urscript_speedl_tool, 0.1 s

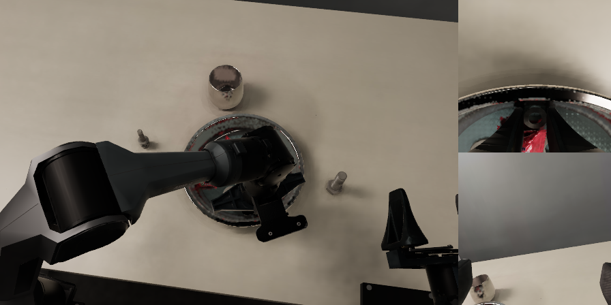R 261 492 160, -7 -4 100, 95 31 8, 100. L 49 722 226, -2 100 0, -95 -2 -32, 18. Camera 741, 0 91 42, 100 0 0

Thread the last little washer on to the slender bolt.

speedl(in_tool([0.000, 0.000, 0.000, 0.00, 0.00, 0.00]), a=5) # right
rq_move(0) # right
speedl(in_tool([0.002, 0.000, -0.008, 0.00, 0.00, 0.00]), a=5) # left
rq_move(224) # left
